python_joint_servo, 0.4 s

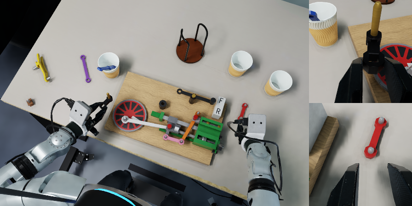R joints -65 -67 79 24 84 16 8, 399 -211 48, 69 28 -67, 38 -92 1, 28. L joints 32 61 6 -37 -54 6 8, 242 215 106, 91 -20 -36, -21 -98 2, 21. Camera 61 -52 944, 30 14 -94, 43 -90 0
right.servo_j([-1.135, -1.174, 1.383, 0.422, 1.466, 0.286, 0.143])
right.gripper.move(0.028)
left.servo_j([0.557, 1.065, 0.104, -0.648, -0.943, 0.104, 0.135])
left.gripper.move(0.021)

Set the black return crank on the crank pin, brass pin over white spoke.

left.servo_j([0.295, 1.094, -0.114, -0.421, -0.783, -0.001, -0.296])
left.gripper.move(0.000)
